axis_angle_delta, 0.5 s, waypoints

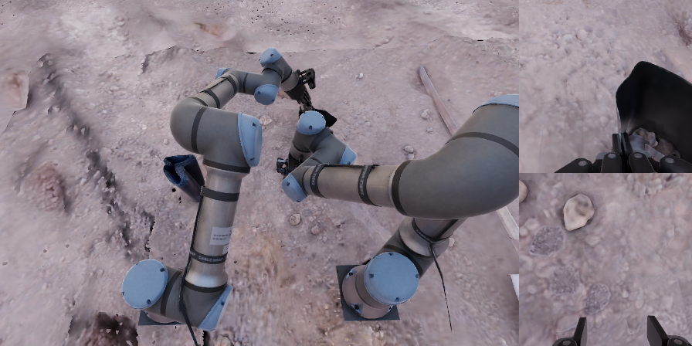R 391 -103 113, -1 10 -99, 23 97 10, 56. L 706 -209 137, -6 -59 -81, -100 8 2, 5. Camera -143 7 1046, 52 1 -86, -2 -100 -2

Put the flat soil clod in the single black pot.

right position: -12.1 -1.0 -4.6; rotation: -0.40 -0.01 -0.92 14.9; gripper: 5.6
left gripper: 0.0
